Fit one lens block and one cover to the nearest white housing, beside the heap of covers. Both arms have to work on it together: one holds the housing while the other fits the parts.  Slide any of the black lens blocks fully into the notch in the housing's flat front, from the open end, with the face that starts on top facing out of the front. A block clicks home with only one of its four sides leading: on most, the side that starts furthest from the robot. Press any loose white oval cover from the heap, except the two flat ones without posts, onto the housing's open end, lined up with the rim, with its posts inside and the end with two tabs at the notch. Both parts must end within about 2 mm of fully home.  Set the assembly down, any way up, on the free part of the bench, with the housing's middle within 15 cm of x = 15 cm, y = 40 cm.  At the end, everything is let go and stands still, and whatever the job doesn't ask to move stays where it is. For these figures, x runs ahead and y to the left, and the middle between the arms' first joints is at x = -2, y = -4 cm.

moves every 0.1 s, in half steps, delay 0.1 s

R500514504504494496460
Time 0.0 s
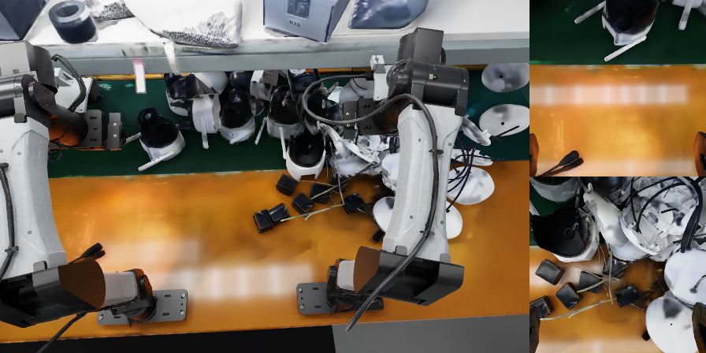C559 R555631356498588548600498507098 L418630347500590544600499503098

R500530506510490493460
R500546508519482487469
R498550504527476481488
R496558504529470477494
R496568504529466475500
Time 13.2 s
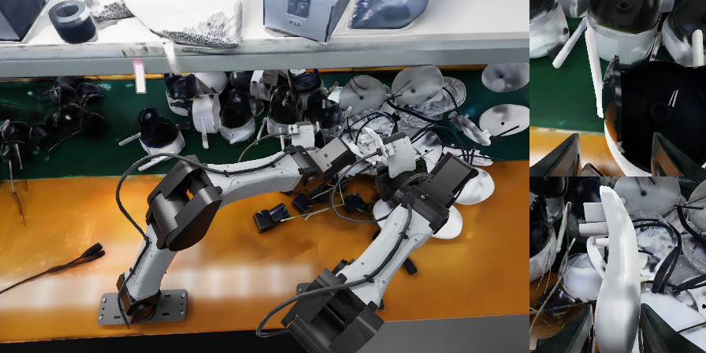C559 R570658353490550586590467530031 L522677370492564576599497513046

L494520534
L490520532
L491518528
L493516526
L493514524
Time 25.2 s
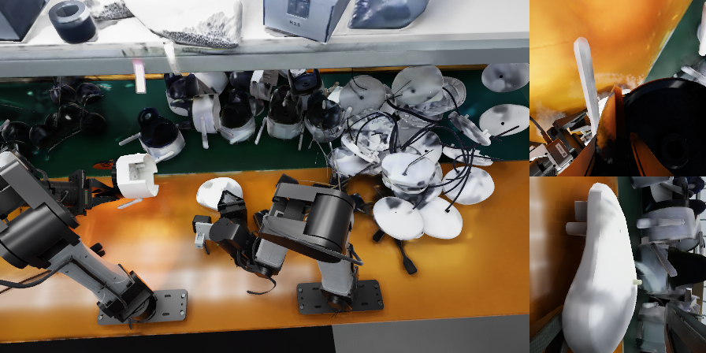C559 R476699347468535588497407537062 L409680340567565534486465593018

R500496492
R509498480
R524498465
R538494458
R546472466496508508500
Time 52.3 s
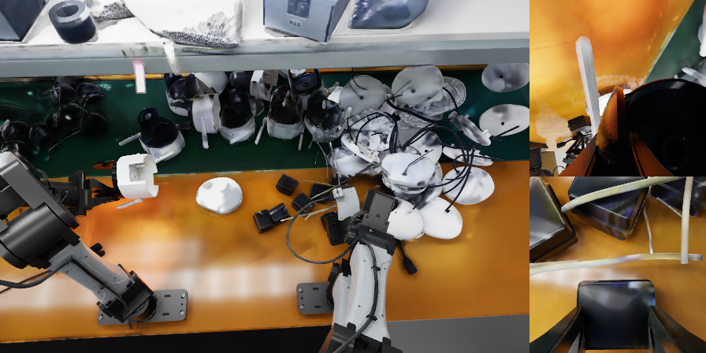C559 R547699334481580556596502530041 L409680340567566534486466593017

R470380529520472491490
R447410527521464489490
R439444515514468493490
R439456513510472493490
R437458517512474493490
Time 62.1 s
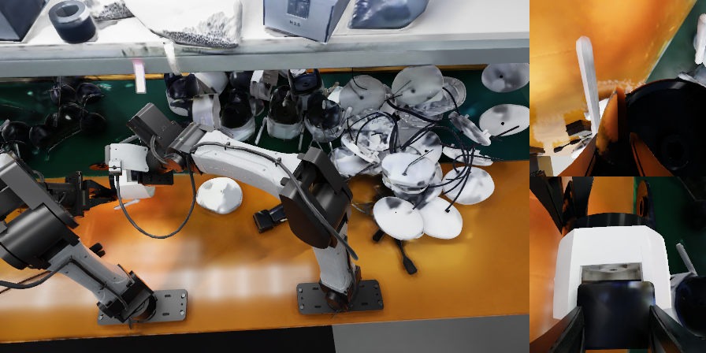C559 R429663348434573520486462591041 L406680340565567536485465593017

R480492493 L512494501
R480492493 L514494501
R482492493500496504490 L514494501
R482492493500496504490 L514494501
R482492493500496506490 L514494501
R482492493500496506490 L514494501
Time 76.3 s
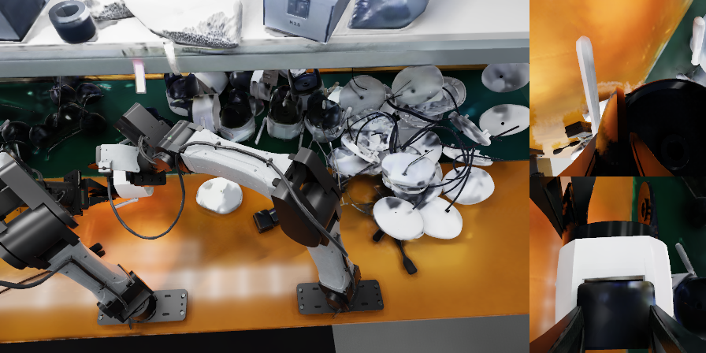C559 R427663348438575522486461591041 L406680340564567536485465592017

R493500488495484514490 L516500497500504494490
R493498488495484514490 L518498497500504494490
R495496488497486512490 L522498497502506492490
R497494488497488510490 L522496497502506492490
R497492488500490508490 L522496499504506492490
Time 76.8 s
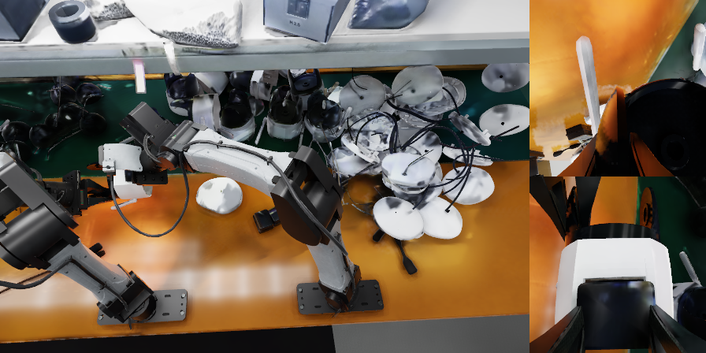C559 R426664348433573517483463591041 L405680340563569535485467593017

R497492488500492506490 L524496499504506492490
R497492488500492506490 L524496499504506492490
R497492488500492506490 L524494499504506492490
R497492488500494506490 L524494499504506492490
R497492488500494506490 L524496499504506492490
R497492490500494506490 L524496499504506492490
R505488490500494506540 L524494499504506492490
R509486490500494506540 L524494499504506492490
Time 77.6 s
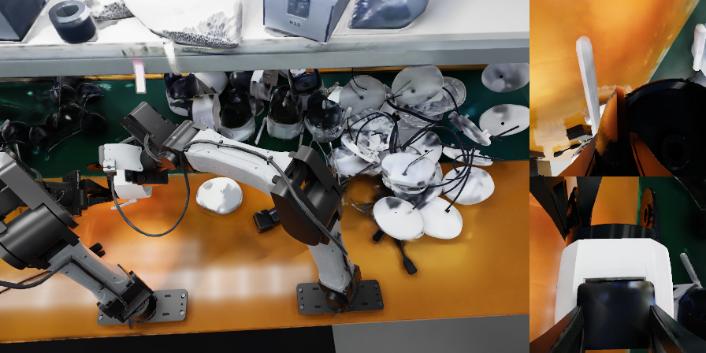C559 R425663349432571517483462591055 L406680340564568534486467593017

R535478484498494502540 L516498501504502494490
R557468479496494500520
R583466486493500490511 L498506496498494498490
R598460497491504482500 L496504498
R578462500495504486500 L496502498
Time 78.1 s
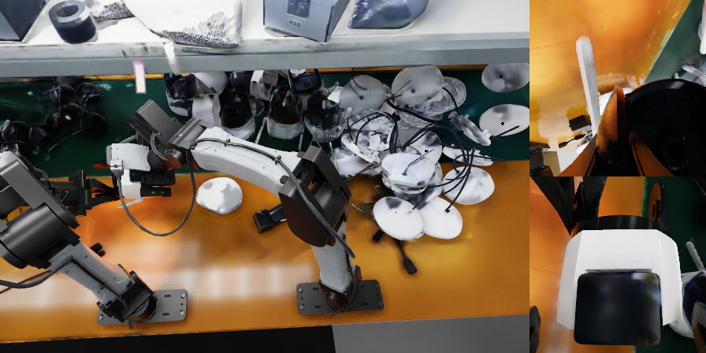C559 R435664347440579513482470594098 L409680340567565534488464593017

R568468510497506484500 L474508499498496492490
R571476514495510478500 L454514498499498484490
R569498518493514472500 L442518499501498480490
R559522523494516468500 L436520505507502484490
R545556520490516463500 L456510506508504492490
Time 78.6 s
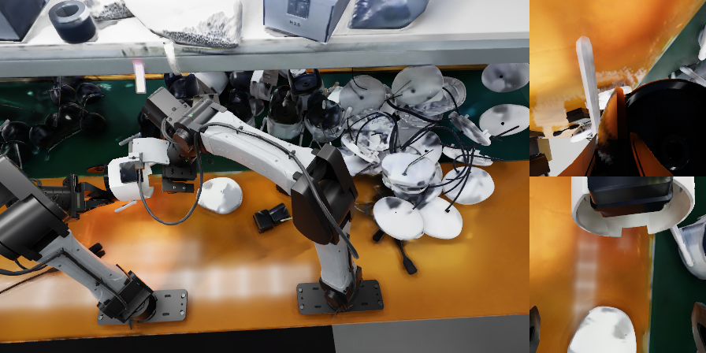C559 R447664348456589511484480597098 L404682339573560534482469593017

R539580518486516459500 L472508509508504498490
R529558516491514472500 L484504507506504500490
R527552515493514474500 L486502505
R527542513493514476500 L486504505
R525544511491514476500 L486504505
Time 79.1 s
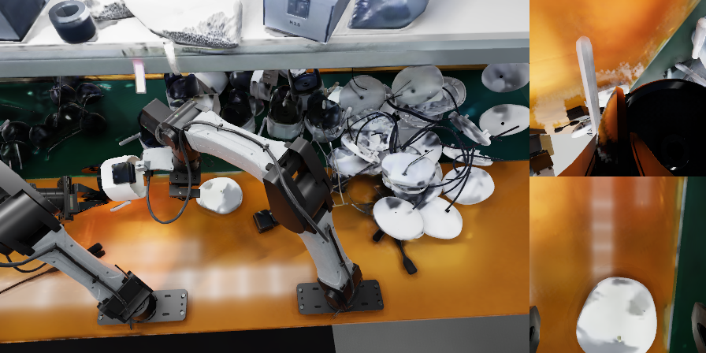C559 R453679350479598505489492599098 L401682339574557535482466592017

R526544509491512476500 L488506503
R522534509493510480500 L494502500
R517524511497510486500
R518518509497508488500
R518512505497506490500
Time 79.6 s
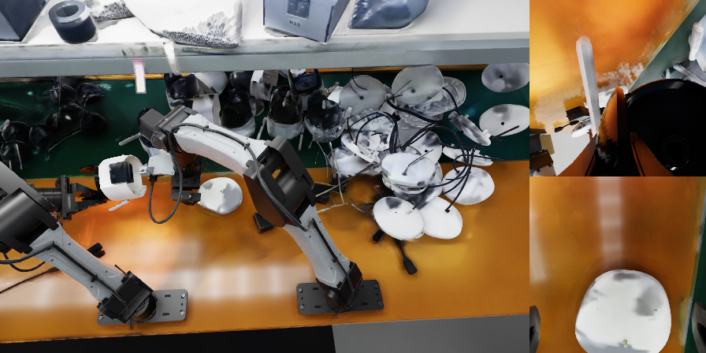C559 R455688351495600501495499600098 L400683340575556535482465592017

R516506505498504494500
R514506505498504494500
R516506505496504492500
R516512503495504490500
R516514503494504492500
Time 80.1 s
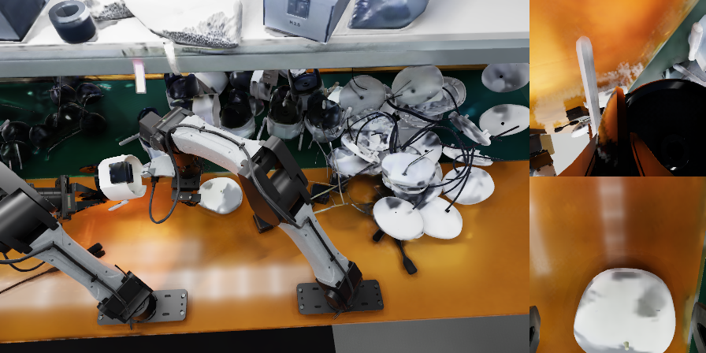C559 R456691352499600500498500600098 L399683340575556535482465592017

R514506505496504494500
R514498503
R512494503
R512494503
R512494503
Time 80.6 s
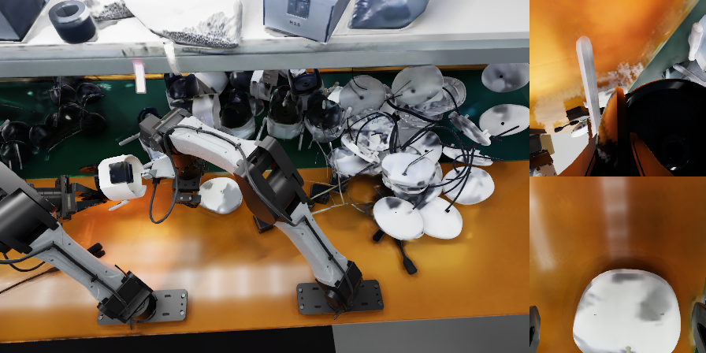C559 R456693352502600499499501600098 L399683340575556535482465592017

R512494503
R510494503
R506494500
R502494498
R502494498
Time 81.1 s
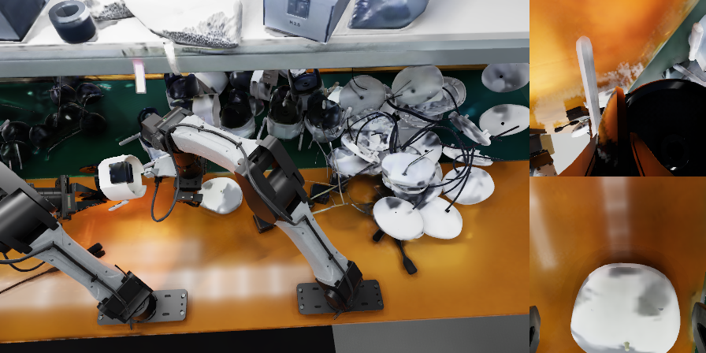C559 R458693352503600498500502600098 L399683340575556535483465592017

R500494498
R500494498
R500494500
R500494498
R500494500
R500494500
R500494500
R500496500
R500496500
R500496500
R500496500
R500496500
R500496500
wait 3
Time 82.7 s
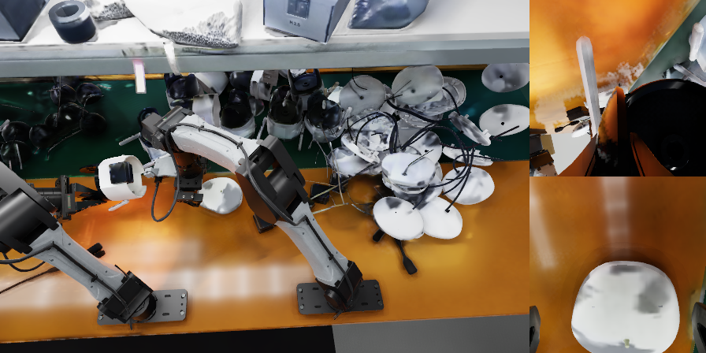C559 R458692352503600498500502600098 L399683339575556535483465592017

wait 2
R502516506
R503530514502504500500
R505542514
R507548510
R506538504
R506538500
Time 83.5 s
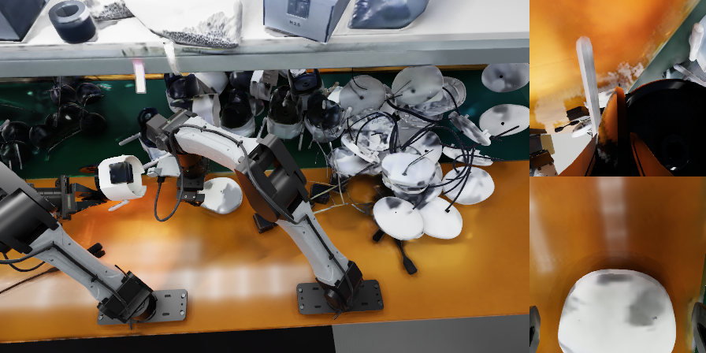C559 R458696354501600499501501600098 L399683339575556535483466592017

R504542498
R506544498
R508540498
R512538497
R514534499
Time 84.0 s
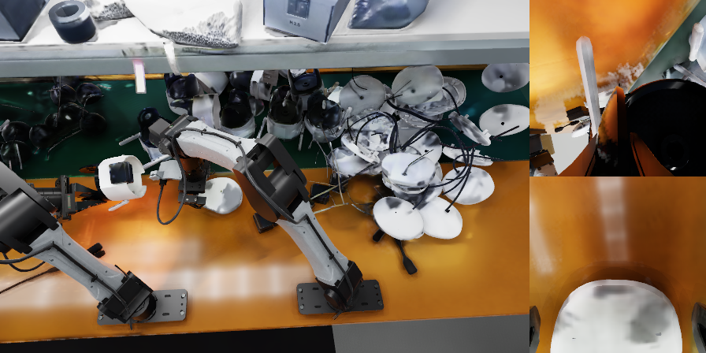C559 R459700354501600500501500600098 L399683339575556535483466592017

R516528499
R518522499
R514516499
R508508500
R502502502
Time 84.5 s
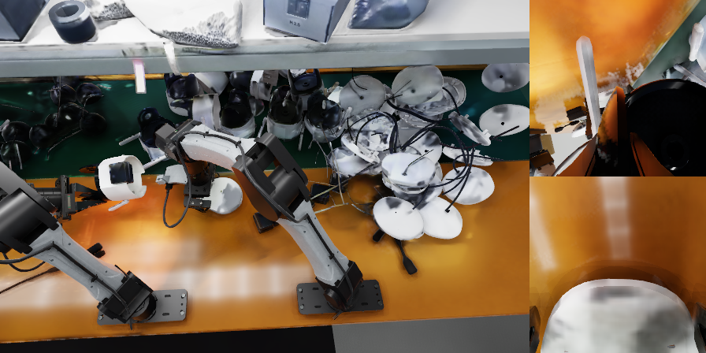C559 R461704354503600498502502600098 L399683339575556535483466592017

hold
hold
R502504502
R502504500
hold
hold
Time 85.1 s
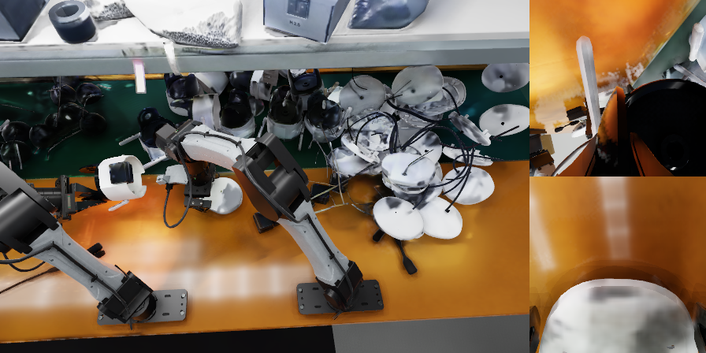C559 R461704354503600498501502600098 L399683339575556535483466592017

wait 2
R500500500500500500494
R500500500500500500494
R500500500500500500489
R500500500500500500489
R500500500500500500489
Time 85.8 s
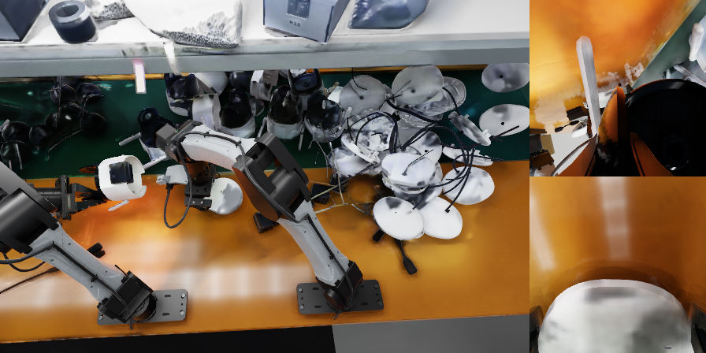C559 R462704354503600499501501600093 L399683339575556535483466592017

R500500500500500500494
R500500500500500500494
R500500500500500500494
R500500500500500500504
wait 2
R500480500500498508500
R498460500501496516500
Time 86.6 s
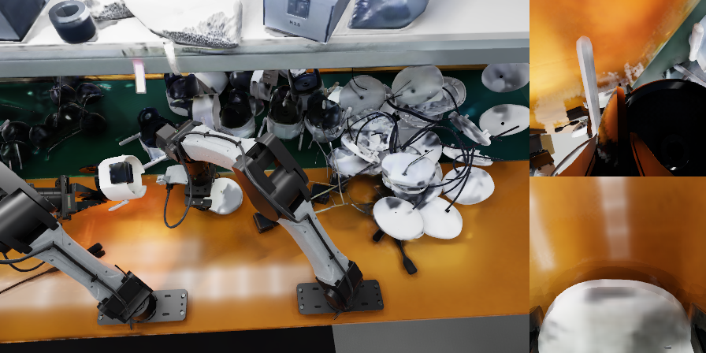C559 R462704354503600499501501600093 L399683339575556535483466592017

R494436500503490528500
R488422497502486538500
R482428491502482544500
R477442487500480544500
R475458481496478544500
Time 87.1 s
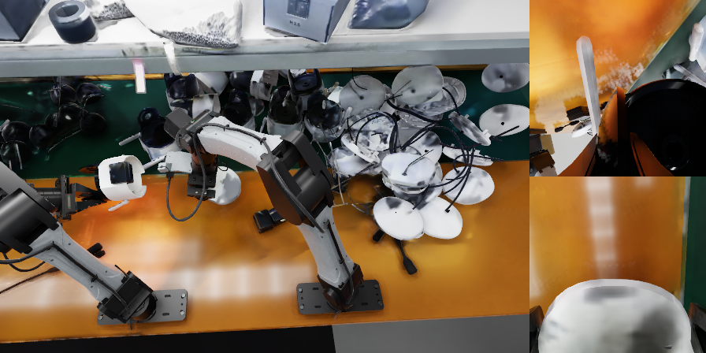C559 R461691357481598506497493600093 L399683339575556535483466592017

R473468479496478544500
R473470479496476546500
R471468476496476546500
R471468476496476548500
R469468474496474548500
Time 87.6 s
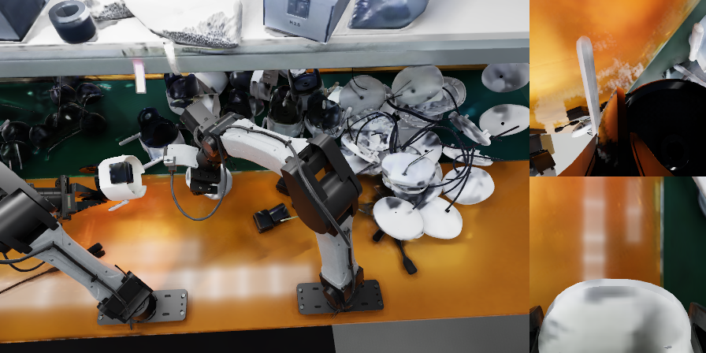C559 R456684357449586507488485598093 L399683339575556535483466592017

R471470474494474548500
R469468472496474548500
R471466472496474548500
R471466470494474548500
R473464471494472548500
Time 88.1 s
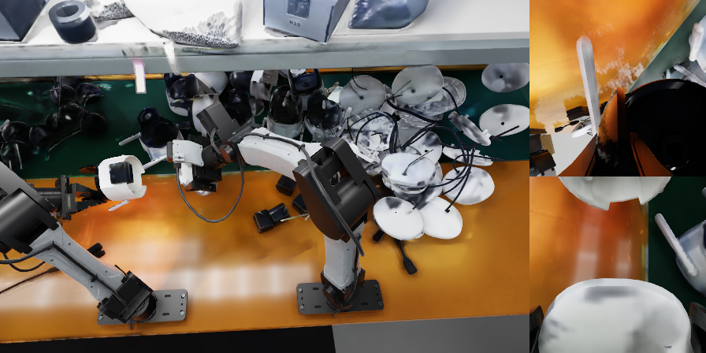C559 R451678357424565504483475595093 L399683339575556535483466592017

R473466471494472546500
R476466469494472546500
R478466469494472546500
R478472469490472544500
R480480469486472541500
